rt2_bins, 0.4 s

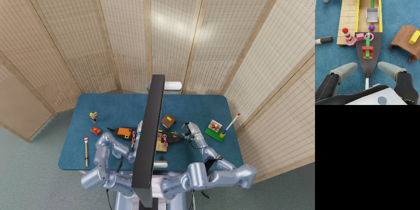R 378 -223 178, 4 66 -75, 100 -8 -3, 34, tips 3 71 132, 5 128 139, -7 87 84, -25 86 81, -44 91 80. L 419 60 83, 20 10 -97, 94 -30 16, 14, tips -1 74 134, 1 113 141, 11 83 87, 29 83 82, 48 89 80. Camera -164 -31 1333, 55 0 -83, 2 -100 2

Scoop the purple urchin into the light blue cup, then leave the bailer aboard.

0 128 128 128 128 128 128 153 128 128 128 128 128 128 128 128 128 128 128 128 128 128 128 126 117 119 125 128 129 255 128 128 128 128 128 128 128 128 128 128 128 128 128 128 128
